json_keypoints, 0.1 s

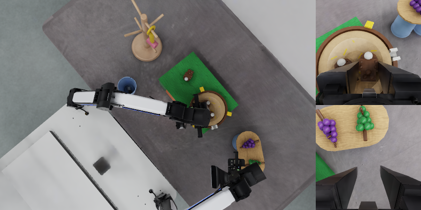R 321 -371 182, 24 -6 -97, -65 -75 -12, 43. L 389 -140 150, 50 -35 -79, -59 -81 -1, 34. Camera 176 -70 1286, 7 9 -99, 75 -66 0
{"right": {"points": [292.2, -364.2, 298.6, 341.4, -348.0, 185.9, 300.5, -394.8, 178.7]}, "left": {"points": [329.8, -97.1, 244.5, 373.7, -161.2, 149.3, 405.3, -118.0, 149.8]}}

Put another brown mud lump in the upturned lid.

{"right": {"points": [292.2, -364.3, 298.5, 341.0, -348.4, 185.8, 300.8, -394.5, 178.7]}, "left": {"points": [329.7, -98.3, 247.5, 377.7, -159.2, 153.6, 402.5, -125.6, 153.8]}}
